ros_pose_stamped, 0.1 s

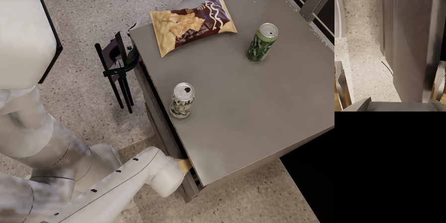R 309 -200 -165, 23 13 -97, 97 -6 22, 140. Camera 227 -329 684, 18 36 -91, 89 -45 0
pose: {position: {x: 0.3086, y: -0.1999, z: -0.1648}, orientation: {x: 0.716, y: 0.686, z: 0.128, w: 0.032}}
gripper: {position: 0.1403}

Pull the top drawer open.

pose: {position: {x: 0.2671, y: -0.1998, z: -0.1598}, orientation: {x: 0.721, y: 0.686, z: 0.095, w: -0.004}}
gripper: {position: 0.1116}
